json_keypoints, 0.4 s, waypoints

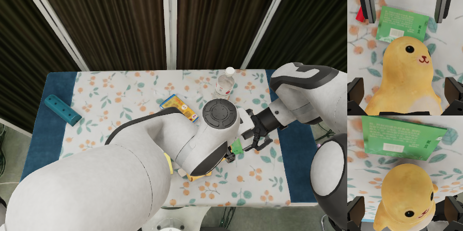R 425 -258 87, -32 69 -65, -91 -42 0, 85. L 391 -178 142, 8 -18 -98, -91 -42 1, 85. Camera 191 -33 868, 39 2 -92, 0 -100 -2
{"right": {"points": [463.3, -340.9, 164.4, 472.1, -235.7, 86.9, 377.4, -280.0, 86.6]}, "left": {"points": [381.4, -156.4, 260.0, 343.1, -200.3, 142.7, 438.4, -156.4, 142.1]}}

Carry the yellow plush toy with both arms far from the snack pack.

{"right": {"points": [447.2, -310.7, 133.7, 456.1, -205.4, 56.3, 361.2, -249.8, 56.0]}, "left": {"points": [388.3, -175.5, 210.8, 350.4, -219.8, 93.5, 445.4, -175.1, 92.9]}}
